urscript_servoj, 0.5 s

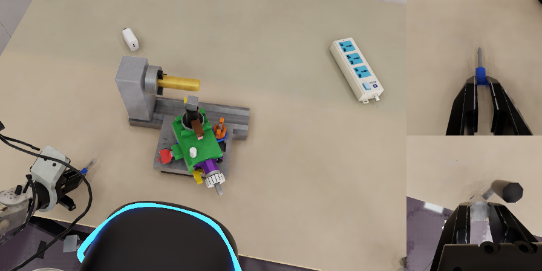R joints 109 -123 -80 37 64 25 55, 228 -384 63, 20 11 -97, 40 -92 -2, 20. L joints 33 78 9 -18 -67 14 -9, 216 287 38, 70 -18 -69, -26 -97 0, 10. Camera 46 -38 710, 44 13 -89, 28 -96 0
servoj([1.9014, -2.1508, -1.3975, 0.6398, 1.1206, 0.4313, 0.9612]) # right
rq_move(193) # right
servoj([0.5793, 1.3624, 0.1582, -0.3121, -1.1698, 0.2492, -0.1568]) # left
rq_move(223) # left

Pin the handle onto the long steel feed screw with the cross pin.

servoj([1.8991, -2.1495, -1.3974, 0.6310, 1.1149, 0.4407, 0.9639]) # right
rq_move(254) # right
servoj([0.5836, 1.3651, 0.1838, -0.3169, -1.1936, 0.2540, -0.1571]) # left
rq_move(255) # left
